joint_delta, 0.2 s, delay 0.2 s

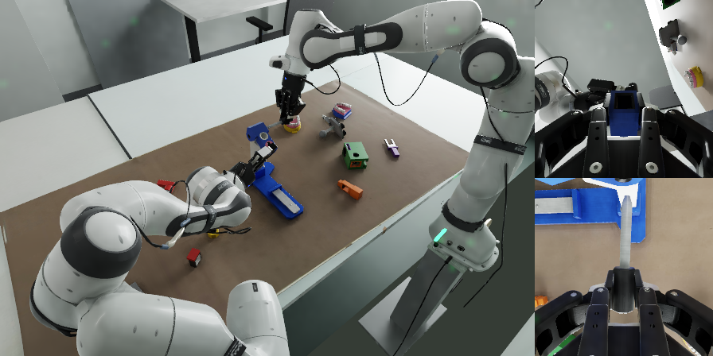R joints 7 10 18 -99 12 114 -67, 552 -91 214, -5 25 -97, 100 -1 -5, 22. L joints 57 51 -87 -138 -101 142 -77, 470 31 193, 23 -97 11, 45 0 -90, 32. Camera -175 522 868, 57 -42 -70, -59 -81 0

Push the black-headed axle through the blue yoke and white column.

R509513500517492492508478 L500500500500500500500468
